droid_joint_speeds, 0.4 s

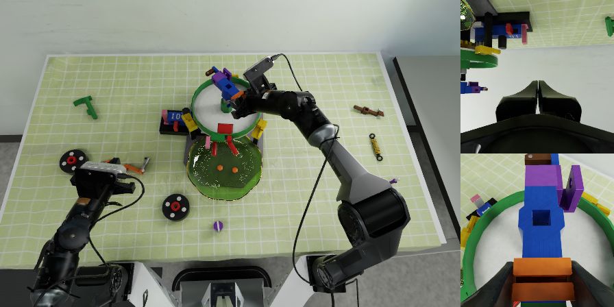R joints 21 101 -86 25 35 -33, 445 -62 233, 54 48 -69, 64 -76 -2, 40. L joints 1 42 -22 -52 12 54, 266 260 218, 89 -15 -42, 17 99 0, 0. Camera -3 1 868, 41 -4 -91, -4 -100 3

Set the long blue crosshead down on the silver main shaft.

[0.02, 0.09, -0.13, -0.18, 0.17, 0.16, 1.00, 0.00, 0.00, 0.00, 0.00, 0.00, 0.00, 1.00]
